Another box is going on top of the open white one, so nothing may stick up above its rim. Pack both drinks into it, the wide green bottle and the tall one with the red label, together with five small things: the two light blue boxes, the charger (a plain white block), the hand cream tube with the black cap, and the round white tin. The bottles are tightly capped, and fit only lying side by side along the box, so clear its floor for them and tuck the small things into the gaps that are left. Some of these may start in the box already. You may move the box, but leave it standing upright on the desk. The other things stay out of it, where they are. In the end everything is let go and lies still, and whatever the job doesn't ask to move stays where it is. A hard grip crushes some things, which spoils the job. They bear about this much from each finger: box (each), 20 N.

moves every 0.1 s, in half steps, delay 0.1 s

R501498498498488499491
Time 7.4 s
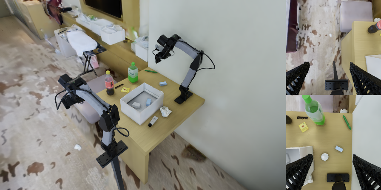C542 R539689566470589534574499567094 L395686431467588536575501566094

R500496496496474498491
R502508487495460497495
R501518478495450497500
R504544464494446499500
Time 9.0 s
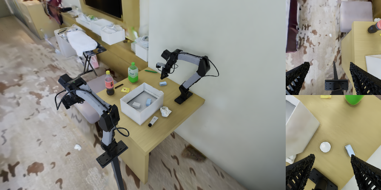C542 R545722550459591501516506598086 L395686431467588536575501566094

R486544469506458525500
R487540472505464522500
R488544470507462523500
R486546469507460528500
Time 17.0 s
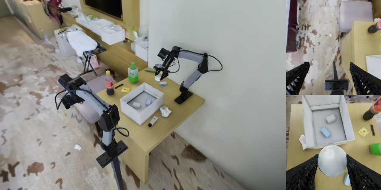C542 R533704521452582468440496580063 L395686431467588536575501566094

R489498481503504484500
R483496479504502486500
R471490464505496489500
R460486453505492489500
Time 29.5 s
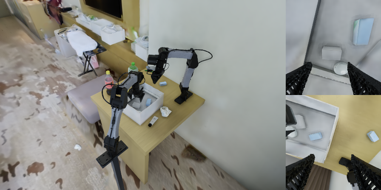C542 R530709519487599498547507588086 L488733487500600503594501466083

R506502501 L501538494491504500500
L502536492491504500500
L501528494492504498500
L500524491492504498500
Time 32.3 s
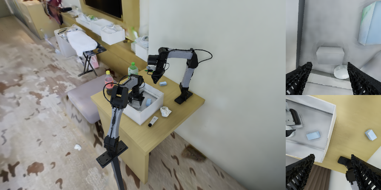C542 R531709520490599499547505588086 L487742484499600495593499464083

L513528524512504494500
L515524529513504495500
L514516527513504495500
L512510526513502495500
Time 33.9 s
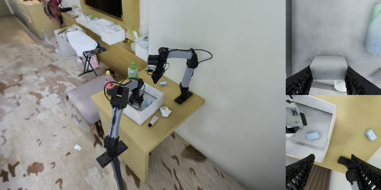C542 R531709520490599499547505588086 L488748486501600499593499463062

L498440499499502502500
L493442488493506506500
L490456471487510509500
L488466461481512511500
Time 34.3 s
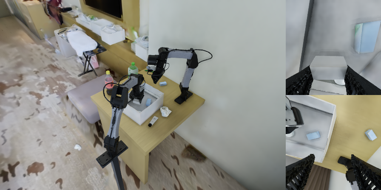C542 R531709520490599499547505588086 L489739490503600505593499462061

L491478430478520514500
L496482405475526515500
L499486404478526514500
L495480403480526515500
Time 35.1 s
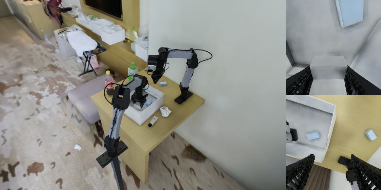C542 R531709520490599499547505588086 L492738475495599490583498444061

L482470445491514509500
L480474449491512509500
L481474447491512509500
L481472447493512510500
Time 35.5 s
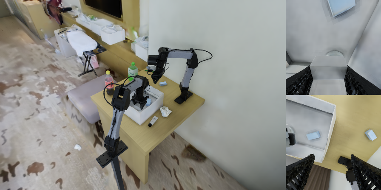C542 R531709520490599499547505588086 L493738471493599487580498440061

L483470448493512510500
L480470449493512510500
L480470453493510510500
L478470457494508508500
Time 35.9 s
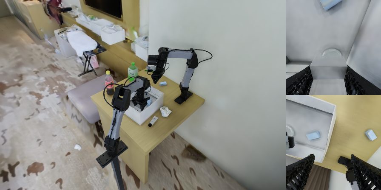C542 R531709520490599499547505588086 L494738468491599486577497436061

L479470461494506508500
L477472465494504508500
L477472465497504507500
L478472467497504507500
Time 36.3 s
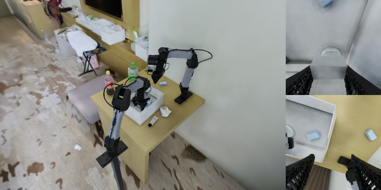C542 R531709520490599499547505588086 L494738467491598485576497435061

L478472467497504507500
L483474474497504505500
L487484481
L491496487
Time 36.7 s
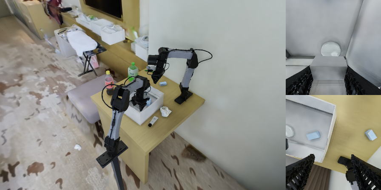C542 R531709520490599499547505588086 L492734464489598485575498434061

L494504493
hold
hold
hold
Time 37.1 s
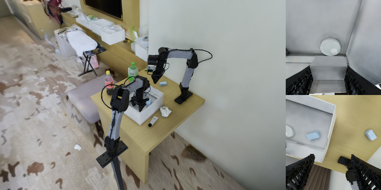C542 R531709520490599499547505588086 L491734463487598484574498433061

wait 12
L500516500
L497532496
L497540496
L498536504505498498500
L503522512509498495500
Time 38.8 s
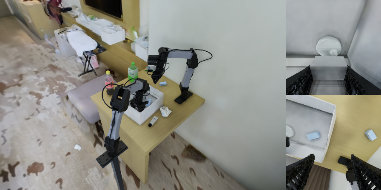C542 R531709520490599499547505588086 L489739460485597479574497433061

L503514512510498494500
L503506512509498495500
L503500512509498495500
L501498512509498495500
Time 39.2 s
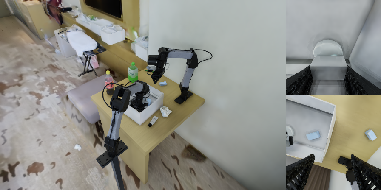C542 R531709520490599499547505588086 L489743460485597480574497433061

L500498509508498497500
L500498509506498496500
L501498512506498496500
L502498510506498496509
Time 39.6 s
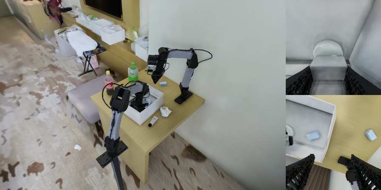C542 R531709520490599499547505588086 L489743460486597481574498433061

L502498510506498496509
L500498509506498496506
L500494509505498498500
L501470507
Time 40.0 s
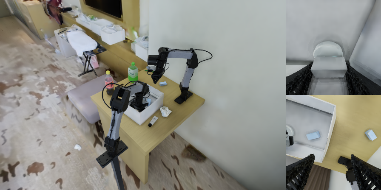C542 R531709520490599499547505588086 L489744460487597482574498433069

L500448504505500498500
L500406504514498493500
L497370501524498491500
L498348495530496488500
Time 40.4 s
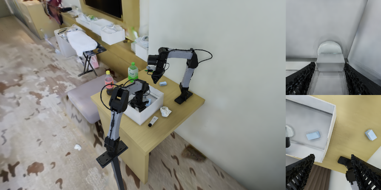C542 R531709520490599499547505588086 L490737462490599488574500433069

L498344490535494488500
L519368483530492488485
L540394477526490488485
L543434478515490492491
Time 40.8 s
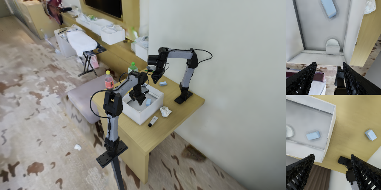C542 R531709520490599499547505588086 L492713462500600509575506434059

L536462484509488495500
L535474488506486496500
L540474490509486495500
L563482488509486495500
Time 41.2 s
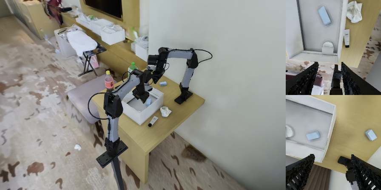C542 R531709520490599499547505588086 L499707459504599515576507436055

L578494486508484497500
L580504489505482498500
L578532495500480504500
L572556498495478511500
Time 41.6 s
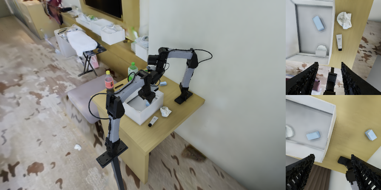C542 R531709520490599499547505588086 L511704455507598520578507438055

L572568498492478512500
L552552502496482509500
L537560506496484509500
L528570511498484510500
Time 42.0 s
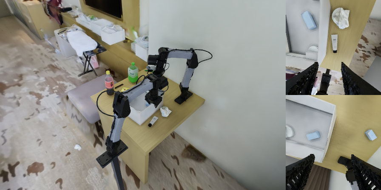C542 R531709520490599499547505588086 L520712452501599516581509442055

L528592511496486514500
L526588510496490514500
L524594511496492514500
L518596513497492512500
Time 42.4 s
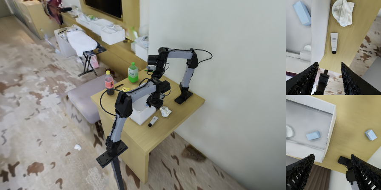C542 R531709520490599499547505588086 L521720452495599513583511445055

L514608513495490515500
L514594513496492514500
L514590513497494512500
L513582510500494509500
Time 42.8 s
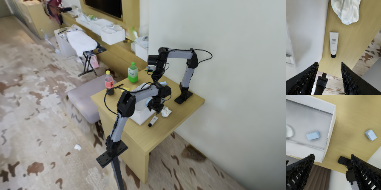C542 R531709520490599499547505588086 L522731452490599510584514447055

L511582510500494509500
L511580510498494508500
L511570510498496508500
L509560509499496506500
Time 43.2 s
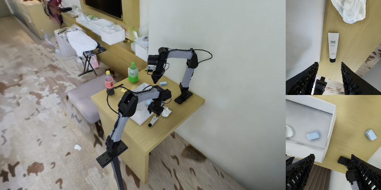C542 R531709520490599499547505588086 L522739453488599509584515448055

L506556507501496507500
L504554506499496506500
L502554505499496506500
L504554506499496506500
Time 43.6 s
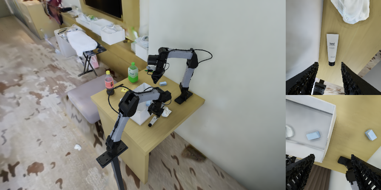C542 R531709520490599499547505588086 L522743453488599509584515448055

L502554505498496508500
L501552507498496508500
L499548506498496508500
L498542504498496508500
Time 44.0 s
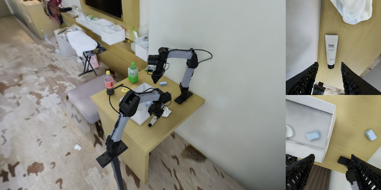C542 R531709520490599499547505588086 L523746453488599509584515448055

L498538504498496508500
L497536505498496508500
L498536504498496508500
L498536504498496508500
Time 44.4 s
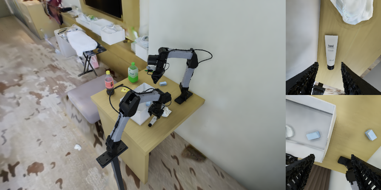C542 R531709520490599499547505588086 L523746454488599509584515448055

L496530503499496506500
L498516504
L499504502
hold
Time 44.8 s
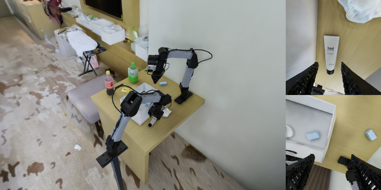C542 R531709520490599499547505588086 L522751454485599508584517449055

hold
hold
hold
L498512499
L497526501
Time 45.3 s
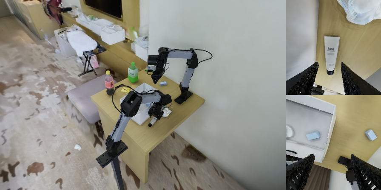C542 R531709520490599499547505588086 L522751454485598509585517449055

L497534501
L498536504
L499534506
L499532506
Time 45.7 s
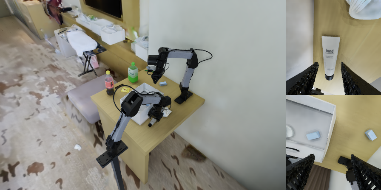C542 R531709520490599499547505588086 L522755454484598508584518449055

L499522506
L500512504
L500504504500502500492
L499502502500502500492
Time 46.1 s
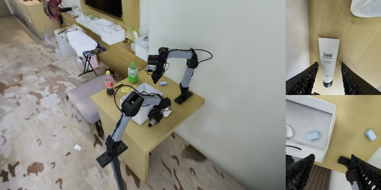C542 R531709520490599499547505588086 L522758454485598509584517449053

L497502501499502502490
L498502504499502502493
L497502501499502502491
L499500502500502500494
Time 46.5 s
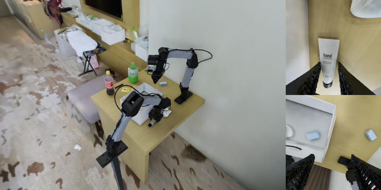C542 R531709520490599499547505588086 L522759454485598509584518449040

L500498500500502500488
L500498500500502500491
L500498500500502500494
L500498500500502500494
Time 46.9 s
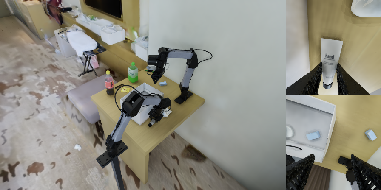C542 R531709520490599499547505588086 L522759454484598509584518449033

L503480499500502500494
L503464499500500500504
L504442497
L504420497
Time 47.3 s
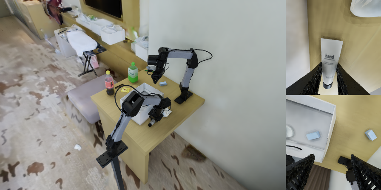C542 R531709520490599499547505588086 L522758454484598509584518449033

L503416495
L498418490
L493436488
L492450485
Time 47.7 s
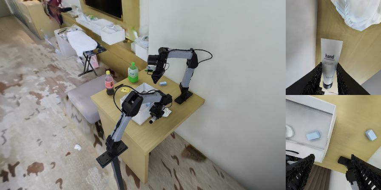C542 R531709520490599499547505588086 L524751455485598509584518449033

L493460486
L496462489
L500462491
L501462494
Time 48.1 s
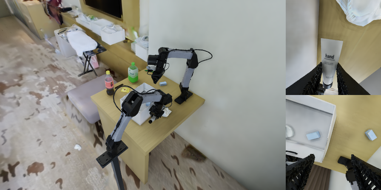C542 R531709520490599499547505588086 L522750454483598508584519448033

L503464495
L504470495503500495500
L502480496
L501494498
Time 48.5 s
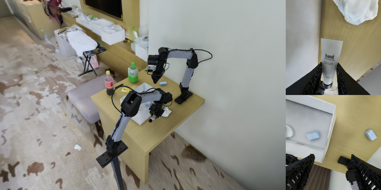C542 R531709520490599499547505588086 L523745454484598509583518448033

hold
L500506500
L500506500
L500506500
L500506500
L501506498
L500506500
L500506500
L501506498
L500506500
L500506500
L500506500
L500506500
L500506500
L500504500
L500480500502500496500
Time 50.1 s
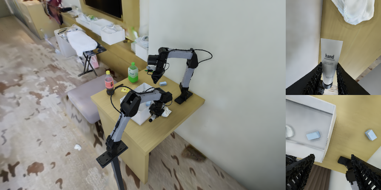C542 R531709520490599499547505588086 L523744454485598509584518448033

L500454500504502495500
L500410500507502490500
L500364500511504485500
L492328507514506480500
L476318509514510480500
L448356515508512488500
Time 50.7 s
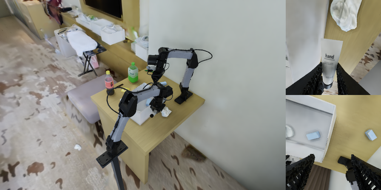C542 R531709520490599499547505588086 L525728455493599515585514449033

L425396527503514495500
L426440525497512501500
L445462518497512501500
L453466520498514499500
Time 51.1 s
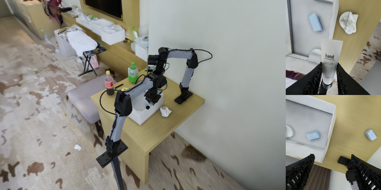C542 R531709520490599499547505588086 L516715461497598517585511448033

L450464527500516496500
L436468541500516496500
L426474549498516495500
L426480549498520495500
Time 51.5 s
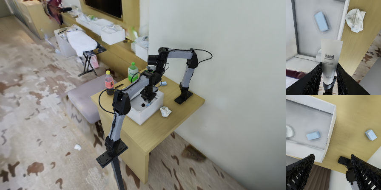C542 R531709520490599499547505588086 L508715466497599514583510445033

L452480531498520495500
L459492527495520496500
L464500525494520495500
L462508529493518497500
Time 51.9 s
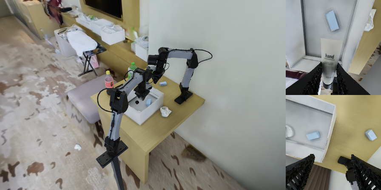C542 R531709520490599499547505588086 L498715472499599511580507441033

L461512530492516498500
L472516527492516498500
L483518521492514498500
L485516517492514498500
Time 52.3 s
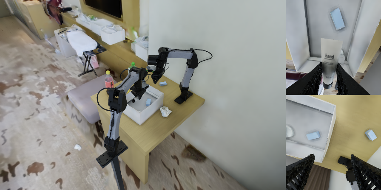C542 R531709520490599499547505588086 L492716476500600508578505438033

L488512516494512499500
L488510516494510499500
L489510515494508499500
L488512512494508499500
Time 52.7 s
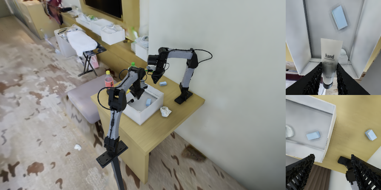C542 R531709520490599499547505588086 L490718478501600506576503435033

L486512511494508499500
L491510509494508499500
L495508506494506499500
L500506504494506499500
